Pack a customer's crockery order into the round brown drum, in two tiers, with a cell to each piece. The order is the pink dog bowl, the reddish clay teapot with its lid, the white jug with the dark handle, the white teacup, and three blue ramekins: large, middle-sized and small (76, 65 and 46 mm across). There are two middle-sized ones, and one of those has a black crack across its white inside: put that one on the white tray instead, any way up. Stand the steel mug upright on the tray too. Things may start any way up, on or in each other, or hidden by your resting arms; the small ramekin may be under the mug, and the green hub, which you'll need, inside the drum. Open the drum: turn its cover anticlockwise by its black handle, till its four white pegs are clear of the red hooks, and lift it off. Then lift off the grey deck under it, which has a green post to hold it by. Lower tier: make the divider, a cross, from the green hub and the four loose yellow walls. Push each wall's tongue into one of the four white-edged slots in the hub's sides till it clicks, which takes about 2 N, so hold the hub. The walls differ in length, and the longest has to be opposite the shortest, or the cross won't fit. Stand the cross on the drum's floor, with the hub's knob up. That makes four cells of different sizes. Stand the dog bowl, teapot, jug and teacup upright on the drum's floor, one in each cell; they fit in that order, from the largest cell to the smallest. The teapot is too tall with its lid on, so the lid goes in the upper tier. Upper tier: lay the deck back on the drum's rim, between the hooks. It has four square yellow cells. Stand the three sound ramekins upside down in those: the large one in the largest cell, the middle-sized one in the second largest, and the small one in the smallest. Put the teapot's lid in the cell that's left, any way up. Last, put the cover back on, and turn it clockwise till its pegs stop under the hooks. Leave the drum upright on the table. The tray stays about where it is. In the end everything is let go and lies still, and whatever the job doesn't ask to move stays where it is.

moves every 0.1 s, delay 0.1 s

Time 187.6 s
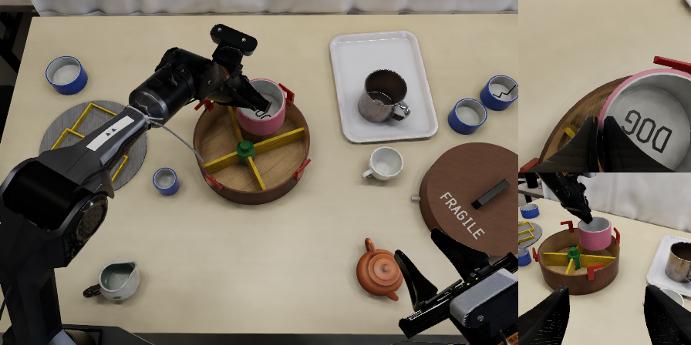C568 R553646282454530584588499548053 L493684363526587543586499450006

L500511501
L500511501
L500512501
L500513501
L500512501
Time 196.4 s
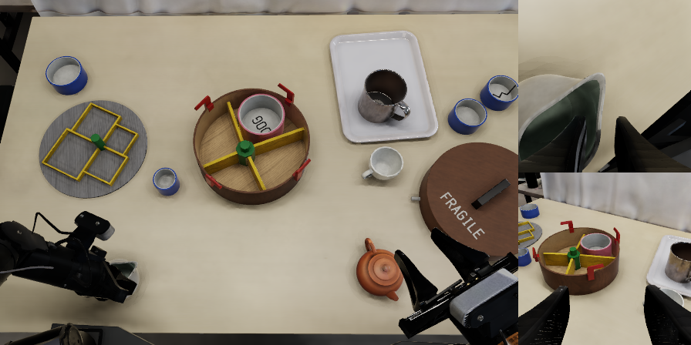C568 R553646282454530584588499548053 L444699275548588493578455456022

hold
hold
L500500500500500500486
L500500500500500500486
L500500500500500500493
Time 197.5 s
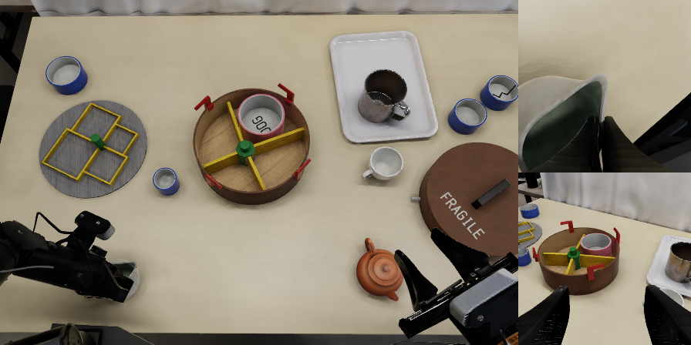C568 R553646282454530584588499548053 L444699276547588494578455456005

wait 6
L499494500
L499489500
L499478505501499501496
L498469511502499502496
L498463529505494504496
L498462544508491506496
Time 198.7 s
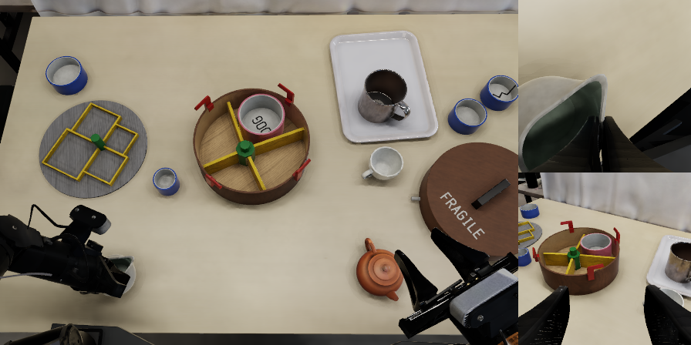C568 R553646282454530584588499548053 L444694278546589495579457457005

L503460558510486506496
L508458565510484505496
L518459567509481502496
L524461567508480500496
L534466565505480497496
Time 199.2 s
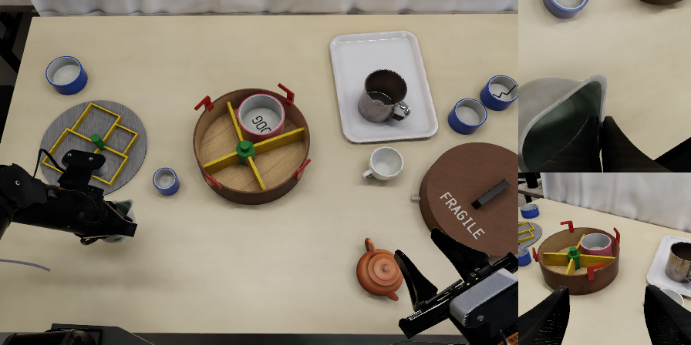C568 R553646282454530584588499548053 L448679300539591511589466469004

L540470564503481495496
L547480562500482493496
L550487560498482493496
L552496559497484493496
L553501558497486494496
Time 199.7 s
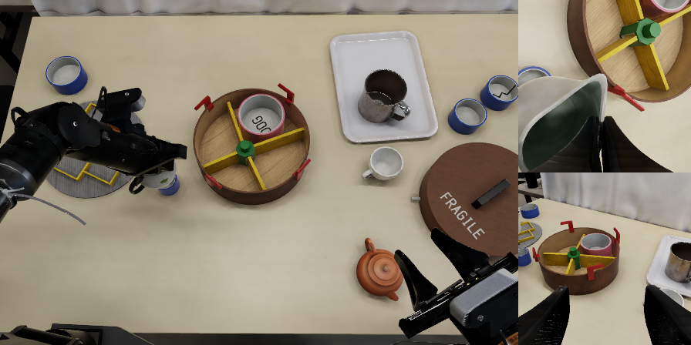C568 R553646282454530584588499548053 L466674324540590518592461492004

L550507558498489495496
L547511558500491496496
L535508548502493497496
L525504538503495497496
L513496524504497498496
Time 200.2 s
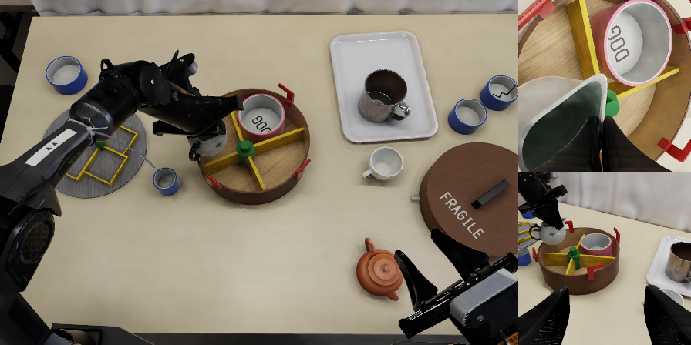C568 R553646282454530584588499548053 L485682343541589517590457507004

L506491515504499498496
L503488510504499499496
L502487508505500499496
L502487507504500499496
L501487507504500499496
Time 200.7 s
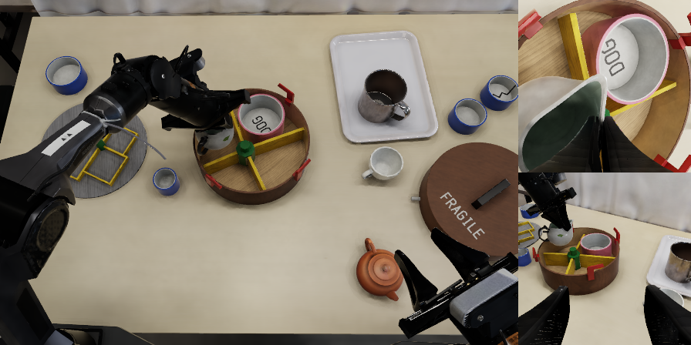C568 R553646282454530584588499548053 L487683346542589518590457508004

L501489506504500499496
L500492504
L500494502
L500495502
L500496501
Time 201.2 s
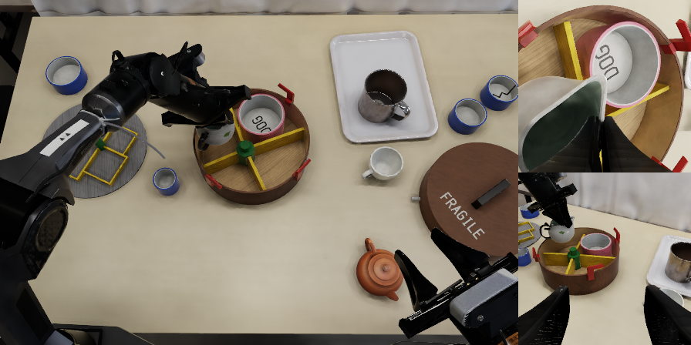C568 R553646282454530584588499548053 L487681347542588520589456507004

L500498501
hold
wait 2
L501503500
L501505499
L501508499
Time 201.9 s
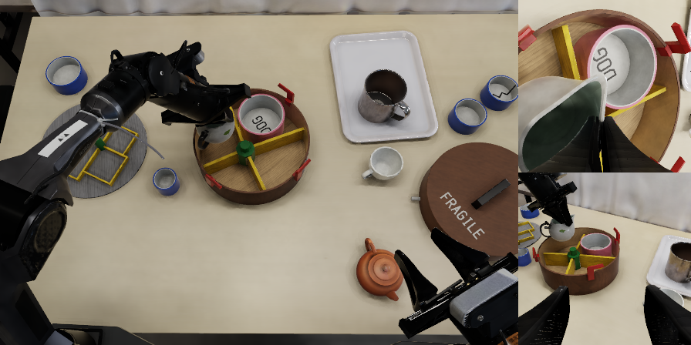C568 R553646282454530584588499548053 L487681348542588521589455507004

L501511498
L501512497
L501514496
L500515497
L500514497
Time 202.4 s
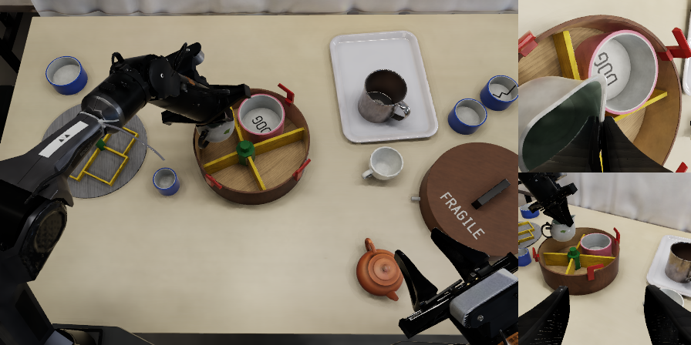C568 R553646282454530584588499548053 L487682349542588523589455506004

L499515497
L499516497
L499517497
L499517497
L499517497
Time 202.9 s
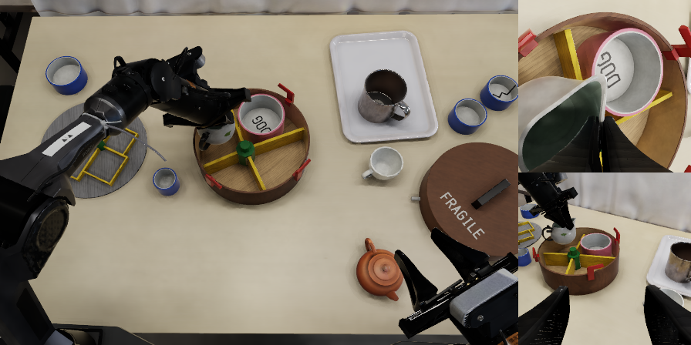C568 R553646282454530584588499548053 L487684349543588523589455506004

L499516497
L499517497
L499518497
L499517497
L499517497
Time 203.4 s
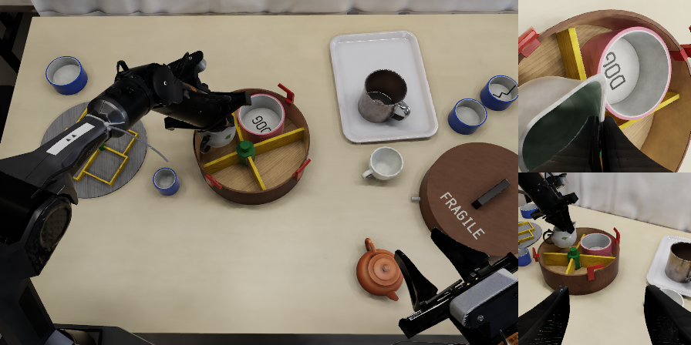C568 R553646282454530584588499548053 L487687349543588523589455506004

L499517497
L499517497
L499517497
L499518497
L499517496
